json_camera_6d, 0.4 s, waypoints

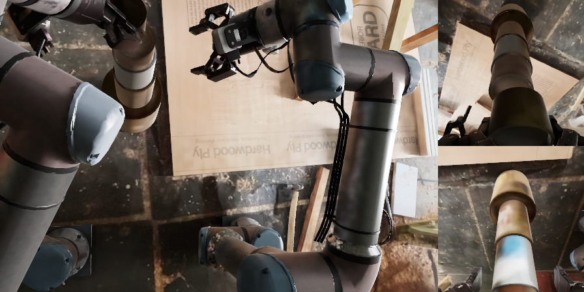R -58 -204 669, -82 10 56, 3 99 -14, 87. L -156 -222 526, 24 -17 96, -51 -86 -2, 72. Camera 1118, 27 -14 -95
{"right": {"position": [-0.058, -0.204, 0.669], "rotation": [0.569, 0.094, 0.817, 0.033, 0.990, -0.137], "gripper": 0.087}, "left": {"position": [-0.156, -0.222, 0.526], "rotation": [-0.825, 0.484, 0.293, -0.511, -0.859, -0.019], "gripper": 0.072}}

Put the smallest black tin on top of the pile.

{"right": {"position": [-0.058, -0.204, 0.669], "rotation": [0.569, 0.094, 0.817, 0.032, 0.990, -0.137], "gripper": 0.088}, "left": {"position": [-0.148, -0.219, 0.543], "rotation": [-0.824, 0.483, 0.296, -0.511, -0.859, -0.019], "gripper": 0.031}}
